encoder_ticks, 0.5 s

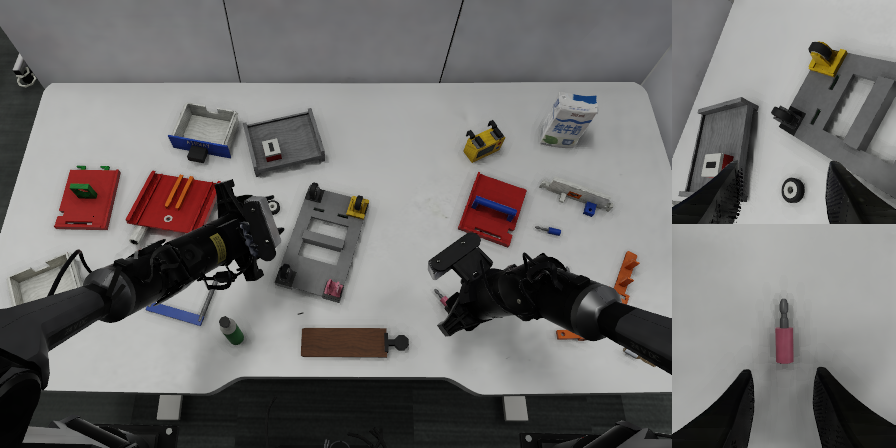R joints 30 85 -34 3 27 -13, 226 -172 53, 20 17 -97, 63 -78 -1, 31. L joints -22 88 -33 39 -19 22, 336 122 127, 64 -49 -60, -76 -28 -58, 43. Camera -14 16 840, 43 1 -90, 2 -100 0
2388,3020,1666,2080,2351,1900,31,1797,3050,1676,2496,1828,2300,43

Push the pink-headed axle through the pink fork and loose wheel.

2388,3020,1666,2080,2351,1900,30,1881,3155,1679,2496,1709,2086,44
